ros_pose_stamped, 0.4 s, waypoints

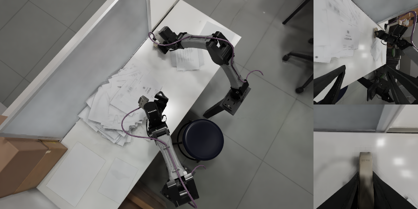R 567 -306 24, 54 -1 -84, 0 -100 1, 22. L 343 26 194, 41 -66 -63, 3 -68 74, 88. Camera 204 217 1166, 13 -17 -98, -80 -60 0
right_pose: {position: {x: 0.5666, y: -0.3059, z: 0.0238}, orientation: {x: 0.960, y: 0.002, z: 0.281, w: 0.004}}
right_gripper: {position: 0.0223}
left_pose: {position: {x: 0.3427, y: 0.0263, z: 0.1936}, orientation: {x: 0.896, y: 0.100, z: 0.187, w: 0.389}}
left_gripper: {position: 0.0876}

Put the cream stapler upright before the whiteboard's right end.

right_pose: {position: {x: 0.5760, y: -0.3114, z: 0.0184}, orientation: {x: 0.954, y: 0.001, z: 0.299, w: 0.001}}
right_gripper: {position: 0.0111}
left_pose: {position: {x: 0.3427, y: 0.0263, z: 0.1936}, orientation: {x: 0.896, y: 0.099, z: 0.187, w: 0.390}}
left_gripper: {position: 0.0896}
